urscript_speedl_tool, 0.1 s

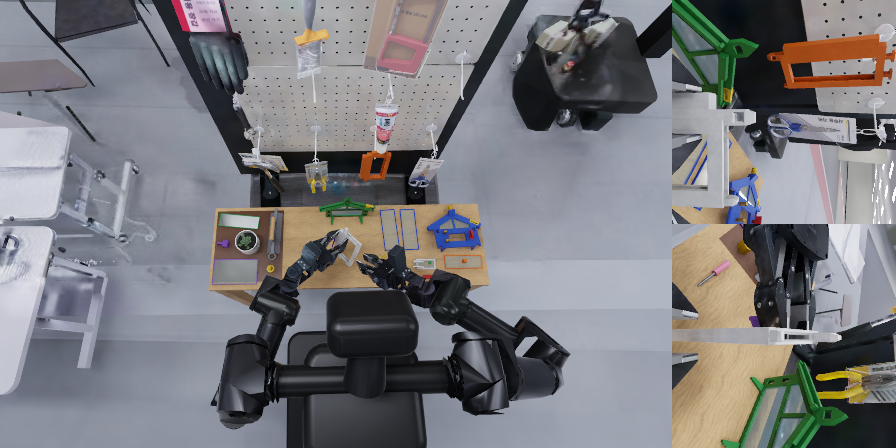R 89 1147 256, -68 52 51, 69 23 68, 26. L 14 1116 326, 70 24 67, 70 -2 -72, 30. Camera 1354, 0 95 32, 100 0 0

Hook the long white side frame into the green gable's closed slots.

speedl(in_tool([0.006, 0.003, 0.000, 0.00, 0.00, 0.00]), a=5) # right
rq_move(189) # right
speedl(in_tool([-0.005, 0.002, 0.000, 0.00, 0.02, -0.05]), a=5) # left
rq_move(254) # left
